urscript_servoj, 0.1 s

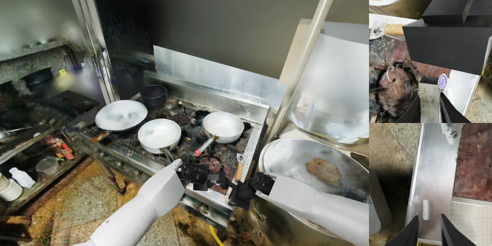R joints -44 -47 77 87 -30 -35 30, 558 -140 12, 17 41 -89, 93 -37 0, 24. L joints 28 23 -48 -85 -24 14 51, 610 -55 90, 30 -60 -74, -89 12 -45, 21. Torso joints -214. Base. Camera 153 58 790, 77 0 -63, 0 -100 -1
servoj([-0.7642, -0.8202, 1.3361, 1.5192, -0.5240, -0.6156, 0.5174]) # right
rq_move(186) # right
servoj([0.4942, 0.3967, -0.8317, -1.4828, -0.4259, 0.2422, 0.8821]) # left
rq_move(195) # left
set_torso([-0.214])
set_base([0.000, 0.000, 0.0000])

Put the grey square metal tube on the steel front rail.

servoj([-0.7637, -0.8535, 1.3346, 1.5563, -0.5239, -0.6320, 0.5227]) # right
rq_move(183) # right
servoj([0.4942, 0.3968, -0.8317, -1.4828, -0.4316, 0.2474, 0.8821]) # left
rq_move(255) # left
set_base([0.000, 0.000, 0.0008])
